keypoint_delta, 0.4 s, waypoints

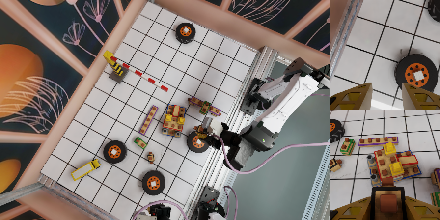R 151 732 52, -72 63 30, 45 8 89, 31. L -61 741 -260, -56 83 9, 17 0 99, 27. Camera 924, 0 98 18, 100 0 0

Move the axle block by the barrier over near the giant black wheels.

R448549407500491520488486499 L500500500501500505499500496
